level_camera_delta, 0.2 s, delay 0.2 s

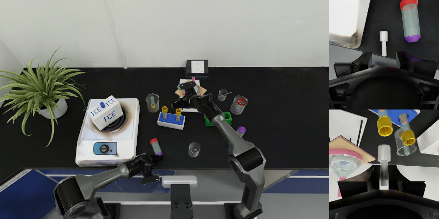R 73 775 593, -33 72 61, -92 -11 -38, 11. L -106 903 335, -8 92 38, 97 -1 23, 43. Camera 998, -1 82 57, 100 2 0

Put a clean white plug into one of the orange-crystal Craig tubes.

R486505502490495511489 L500500500500500500499
